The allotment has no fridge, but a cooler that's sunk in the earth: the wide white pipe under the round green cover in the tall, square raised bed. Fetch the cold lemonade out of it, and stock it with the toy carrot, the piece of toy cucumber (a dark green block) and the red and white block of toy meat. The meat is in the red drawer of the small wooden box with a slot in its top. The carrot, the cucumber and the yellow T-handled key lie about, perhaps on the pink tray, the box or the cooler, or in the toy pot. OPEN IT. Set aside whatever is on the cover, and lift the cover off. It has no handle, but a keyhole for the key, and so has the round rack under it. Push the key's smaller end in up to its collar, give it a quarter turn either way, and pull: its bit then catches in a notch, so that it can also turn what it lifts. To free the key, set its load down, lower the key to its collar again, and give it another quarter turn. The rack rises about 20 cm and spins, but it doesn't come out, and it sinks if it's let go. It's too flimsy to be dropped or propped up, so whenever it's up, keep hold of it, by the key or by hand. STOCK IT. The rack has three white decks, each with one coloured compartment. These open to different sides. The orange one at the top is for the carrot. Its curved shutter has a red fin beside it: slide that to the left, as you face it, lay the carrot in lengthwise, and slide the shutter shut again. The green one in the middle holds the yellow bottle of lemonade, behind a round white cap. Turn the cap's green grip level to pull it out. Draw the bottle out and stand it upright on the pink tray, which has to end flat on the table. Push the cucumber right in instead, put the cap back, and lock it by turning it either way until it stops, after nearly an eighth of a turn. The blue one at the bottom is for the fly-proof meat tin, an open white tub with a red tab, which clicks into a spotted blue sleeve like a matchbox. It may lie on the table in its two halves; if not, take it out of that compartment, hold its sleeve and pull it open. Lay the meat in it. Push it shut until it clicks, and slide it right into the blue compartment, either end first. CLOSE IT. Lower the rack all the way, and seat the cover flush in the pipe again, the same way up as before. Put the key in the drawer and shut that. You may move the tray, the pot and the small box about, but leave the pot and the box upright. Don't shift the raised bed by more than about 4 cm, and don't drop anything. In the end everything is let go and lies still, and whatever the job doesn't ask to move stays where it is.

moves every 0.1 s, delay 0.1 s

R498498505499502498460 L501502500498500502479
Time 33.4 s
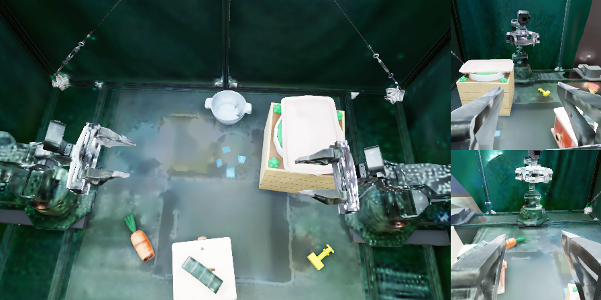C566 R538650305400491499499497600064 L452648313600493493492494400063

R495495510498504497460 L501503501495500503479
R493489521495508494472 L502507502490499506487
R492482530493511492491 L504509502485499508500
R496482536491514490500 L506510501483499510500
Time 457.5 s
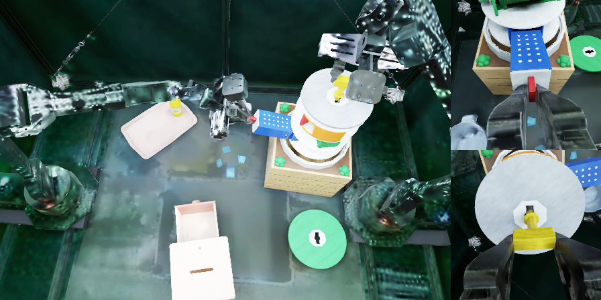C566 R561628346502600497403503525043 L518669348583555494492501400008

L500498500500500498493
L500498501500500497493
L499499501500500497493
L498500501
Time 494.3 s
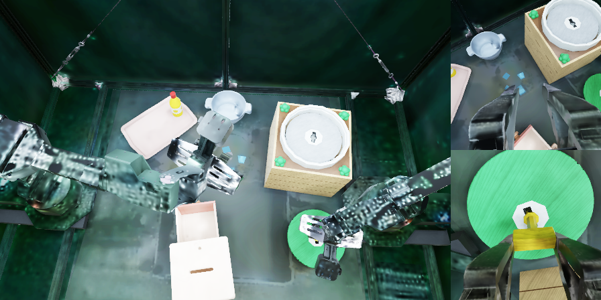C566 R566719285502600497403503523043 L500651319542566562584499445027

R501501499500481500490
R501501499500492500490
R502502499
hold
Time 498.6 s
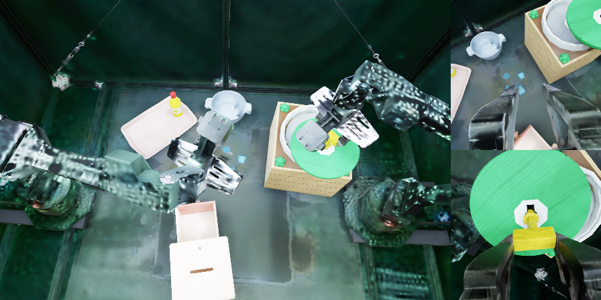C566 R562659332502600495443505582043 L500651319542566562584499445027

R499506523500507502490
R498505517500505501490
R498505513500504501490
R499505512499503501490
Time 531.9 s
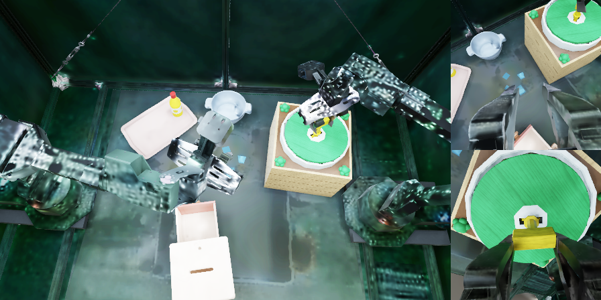C566 R562672346496600501589504546042 L500651319542566562584499445027

R502504496498489498490
R501503496498484499490
R502503497498480499490
R502503498499479498490
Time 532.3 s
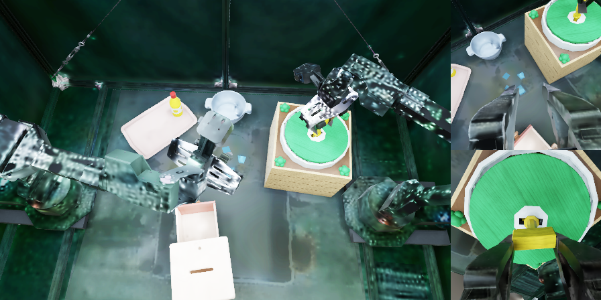C566 R562673346495600500581504559042 L500651319542566562584499445027

R502502498499480498490
R502502498499479499490
R502503498499478498490
R502502498499479499490
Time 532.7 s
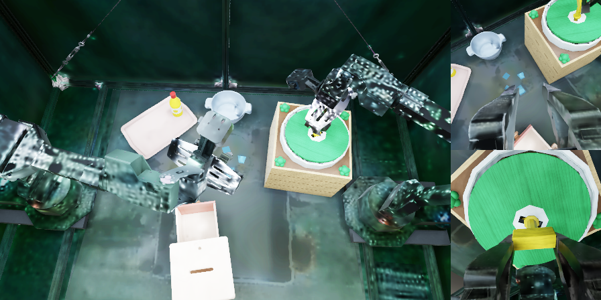C566 R562673346495600498562504578042 L500651319542566562584499445027

R502502499499479498490
R503502499500479498490
R503502500500480498490
R503501500500479498490
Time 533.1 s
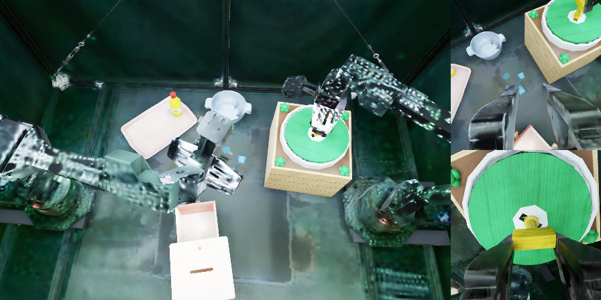C566 R562673346496600498539504592042 L500651319542566562584499445027

R502501499499479499490
R502501499499479499490
R502501500500479498490
R502502500500480498490
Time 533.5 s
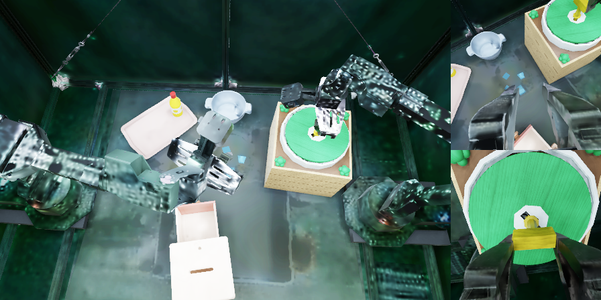C566 R562673346496600496513504599042 L500651319542566562584499445027

R502502501500480498490
R502501501500479498490
R502501501500479499490
R502501502500479499490
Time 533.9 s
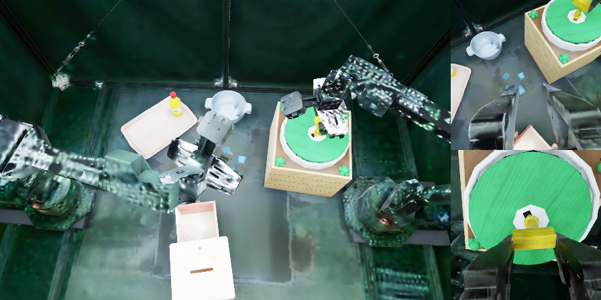C566 R562673346497600495486505599042 L500651319542566562584499445027

R502501502500480499490
R502501503501481499490
R502501503501486499490
R502501503501490498490
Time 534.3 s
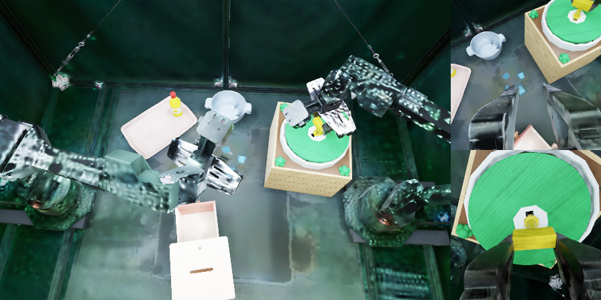C566 R561673345498600494462505592042 L500651319542566562584499445027

R502501503501495499490
R502501503
R502501503
R502501503
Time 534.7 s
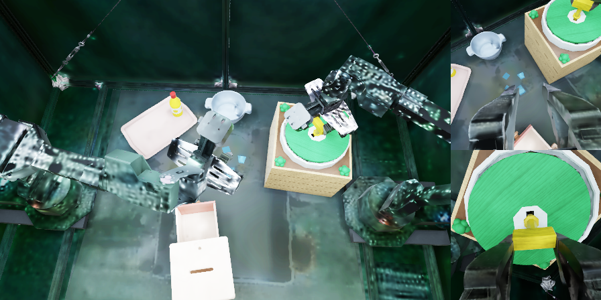C566 R561673345498600494456505590042 L500651319542566562584499445027

R502501503
R502501503
R502501503
R502501503
R502501503
R502501503
R502501503
R502502503
R502501503
R502501503
R502501503
R502501503
R502502503
R502501503
R502501503
R502501503
R501500503
R502500502
R502499502
R503498502
R503498503
R504497503
R505497504
R506498503
R506497504
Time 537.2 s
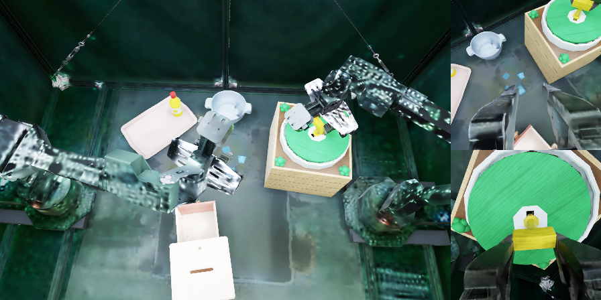C566 R561673345499600494455505589042 L500651319542566562584499445027

R506498504
R505498504
R505498504
R505498504
R505498504
R505498504
R505497504
R505498504
R506498504
R506498503
R505498504
R505498504
R505498503
R505497504
R505498503
R505498503
R505498504
R505498503
R504498503500501500490
R505498503499501502490
R504498503499501503490
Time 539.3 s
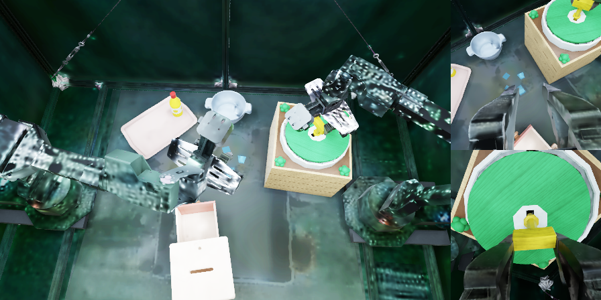C566 R562673346498600494454505589042 L500651319542566562584499445027

R504499502498502504490
R503499501498501505490
R502499501498501505490
R501498500498501505490
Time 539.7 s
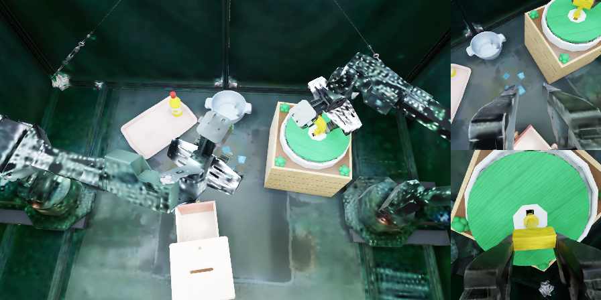C566 R562672346493599492454504589042 L500651319542566562584499445027

R500497500499501503490
R500495499499500503490
R499494499
R499492499
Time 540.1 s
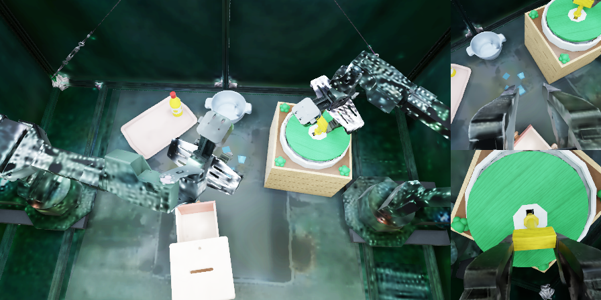C566 R563672346490599491454504589042 L500651319542566562584499445027

R498492500
R498492499
R498493499
R498494500
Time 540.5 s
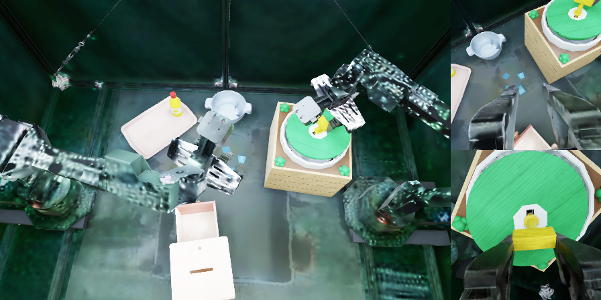C566 R562671346490599491454503589042 L500651319542566562584499445027

R499496499
R499495499
R499496499
R498495499
R499497499
R499498499
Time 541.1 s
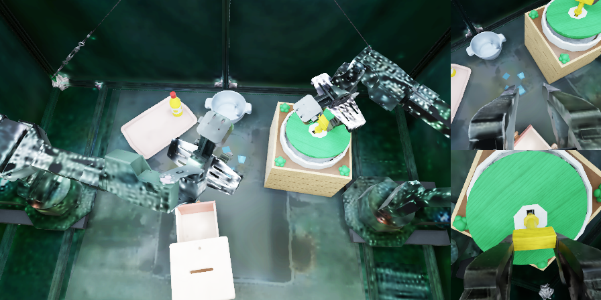C566 R562670346489599491454503589042 L500651319542566562584499445027

hold
hold
hold
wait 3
R499501498
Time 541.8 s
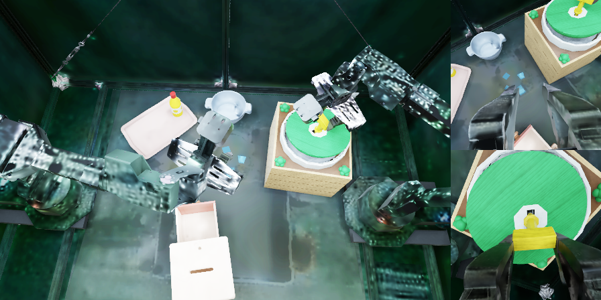C566 R562670346489599491454503589042 L500651319542566562584499445027

R499501499
R498500499
R497500499
R498501499
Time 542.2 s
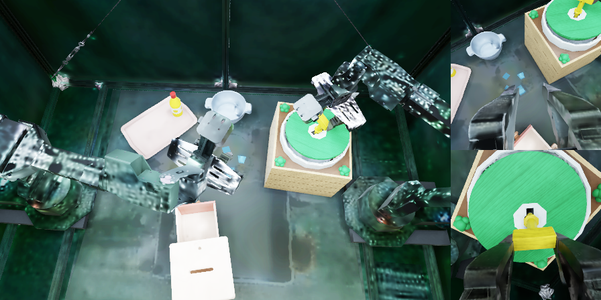C566 R562669346489599491454503589042 L500651319542566562584499445027

R497502500
R497503499
R497504499
R498505499
R499506499
R499508499
R499508499
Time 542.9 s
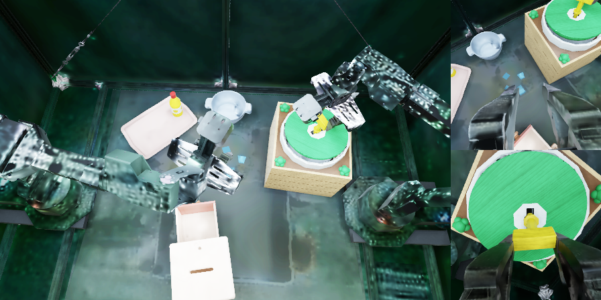C566 R562670346488599491454502589042 L500651319542566562584499445027

R500508499
R501508497
R501507496
R501507496
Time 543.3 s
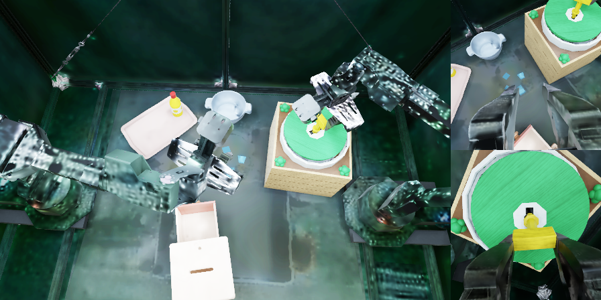C566 R561670347488599493454501589042 L500651319542566562584499445027

R501506496
R501506496
R500504497
R500503497
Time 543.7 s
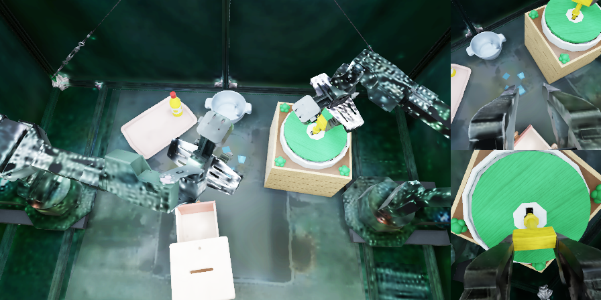C566 R562671347488599492454502589042 L500651319542566562584499445027

R500502498
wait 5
R499499500
R499498500
R500497499
R500495500
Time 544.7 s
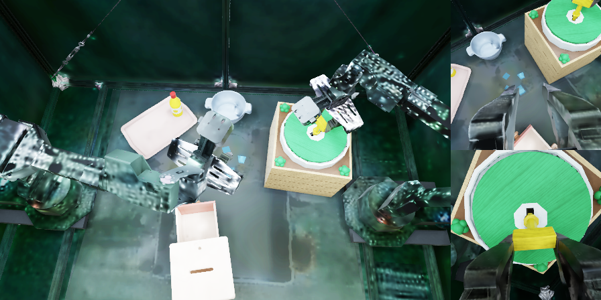C566 R562672346489599491454503589042 L500651319542566562584499445027

R499494499
R499493499
R498492499
R498492498
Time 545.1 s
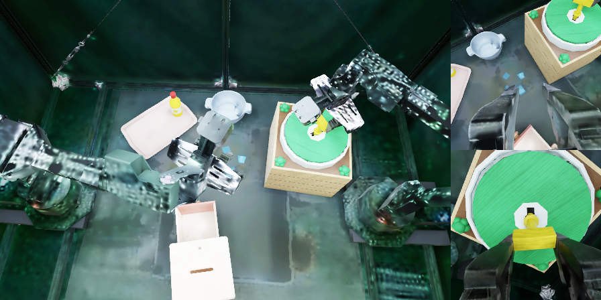C566 R562671346490599491455504589042 L500651319542566562584499445027

R497492499
R497494499
R497494499
R497494498
R497494498
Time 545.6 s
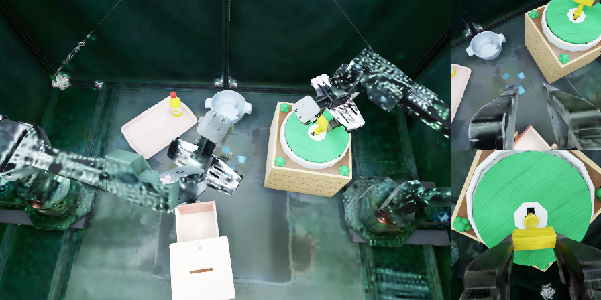C566 R562671346490599491455504589042 L500651319542566562584499445027

R498495498
R499496499
R498498499
hold
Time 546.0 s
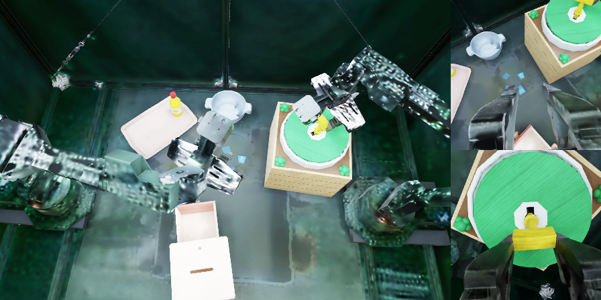C566 R562670346490599491455503589042 L500651319542566562584499445027

R499498500
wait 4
R499500499
R500499499
R499497500
R499495499
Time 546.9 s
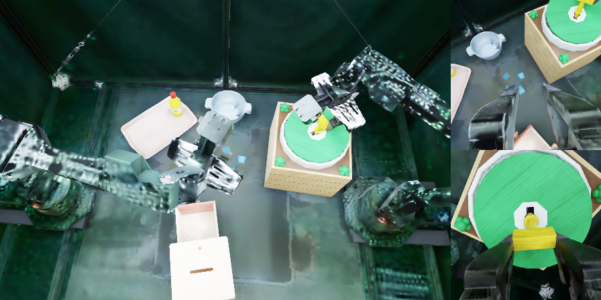C566 R562669346489599491455503589042 L500651319542566562584499445027

R499495499
R500495500
R500494500
R501494502
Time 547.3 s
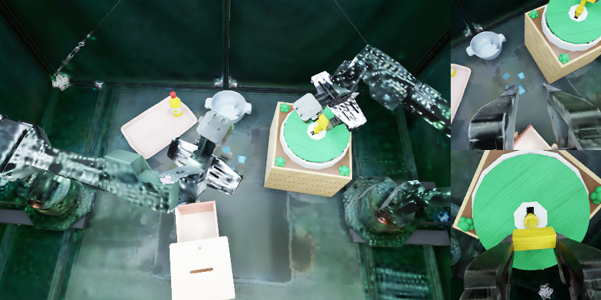C566 R561667345488599491454503589042 L500651319542566562584499445027

R502494502
R502495503
R503496504
R504498506501502498490
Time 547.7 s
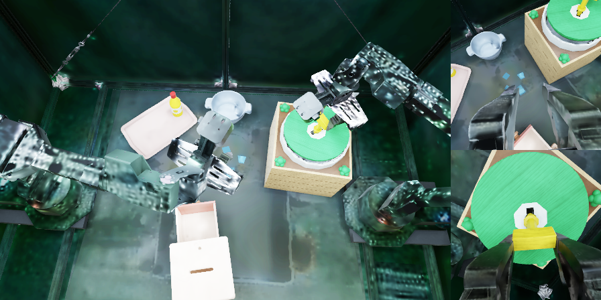C566 R560665344488599490453503588042 L500651319542566562584499445027

R504499506501502498490
R504501506501502498490
R504502506501502497490
R504503506501502498490
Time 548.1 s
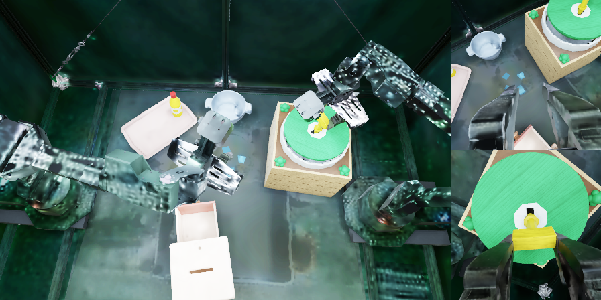C566 R560664344487599490453503588042 L500651319542566562584499445027

R504503507
R504502506
R503501504
R503501503
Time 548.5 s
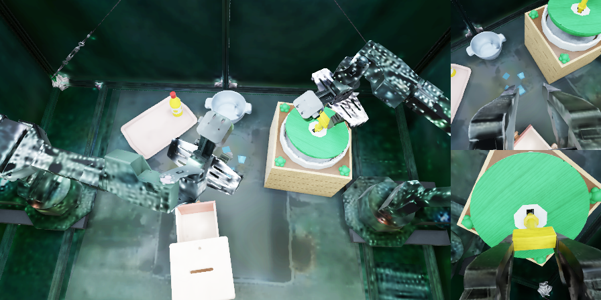C566 R561664345489599491454503589042 L500651319542566562584499445027

R502502501
hold
hold
hold
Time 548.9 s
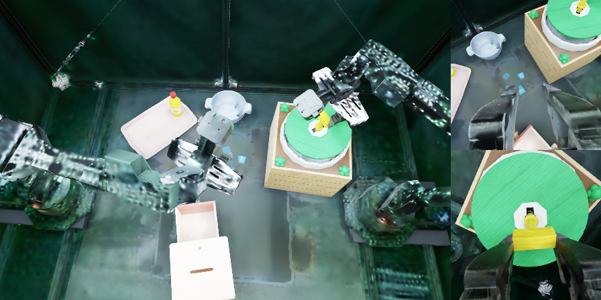C566 R561664346489599491454502589042 L500651319542566562584499445027

hold
hold
hold
hold
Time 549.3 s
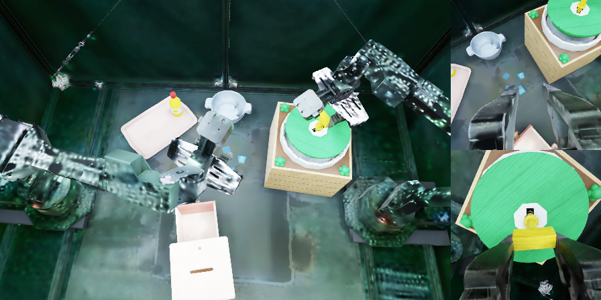C566 R561664346489599491454503589042 L500651319542566562584499445027

hold
hold
hold
hold
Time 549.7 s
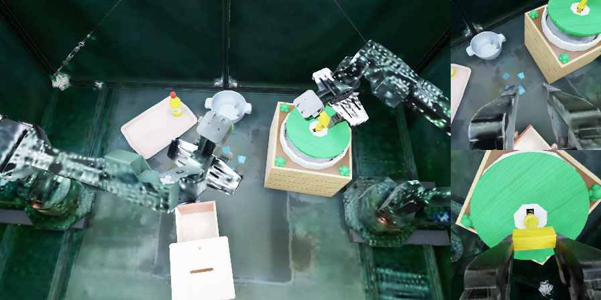C566 R561664345489599491454503589042 L500651319542566562584499445027

hold
hold
hold
hold
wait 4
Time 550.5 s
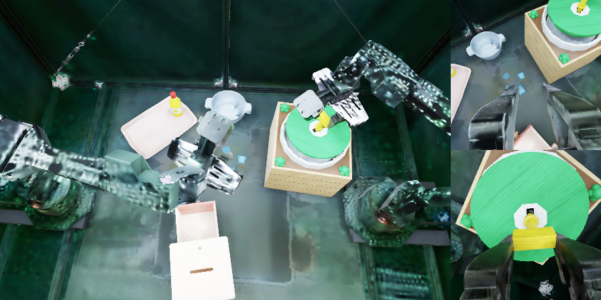C566 R561664345489599491454503589042 L500651319542566562584499445027

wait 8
R499501501
R500503502
R501504501
R500505501
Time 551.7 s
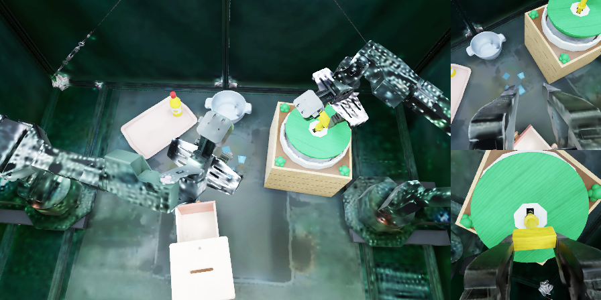C566 R561665346489599491455503589042 L500651319542566562584499445027

R500505502
R500505501
R501504501
R500502501
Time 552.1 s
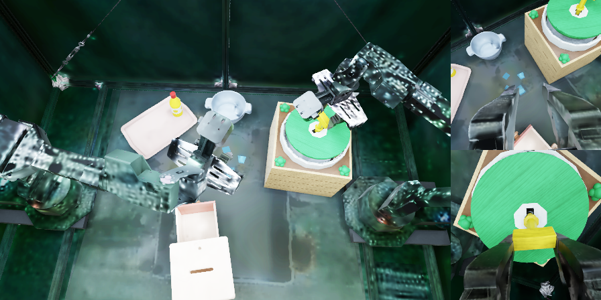C566 R562666346489599491455503589042 L500651319542566562584499445027

hold
hold
hold
hold
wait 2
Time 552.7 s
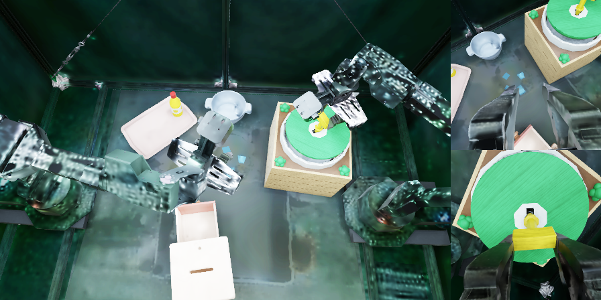C566 R562667346489599491455503589042 L500651319542566562584499445027

R499501500
R500503500
R500503500
R500504500
R500504500
